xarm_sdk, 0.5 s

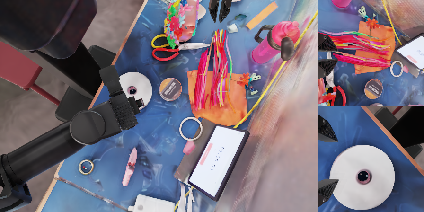R 133 -98 62, -15 13 -98, 68 73 0, 71. L 294 291 185, 24 -51 -82, -90 -43 0, 14. Camera 296 -177 875, -8 16 -98, 91 42 0
right.set_servo_cartesian([132.8, -97.5, 61.9, -179.7, -11.6, 137.2])
right.set_gripper_position(589)
left.set_servo_cartesian([293.8, 291.4, 184.5, 180.0, -34.6, -64.6])
left.set_gripper_position(116)

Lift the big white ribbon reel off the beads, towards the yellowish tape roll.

right.set_servo_cartesian([135.2, -32.2, 58.7, -180.4, -14.2, 151.2])
right.set_gripper_position(679)
left.set_servo_cartesian([293.8, 291.5, 184.5, 180.0, -34.6, -64.6])
left.set_gripper_position(124)
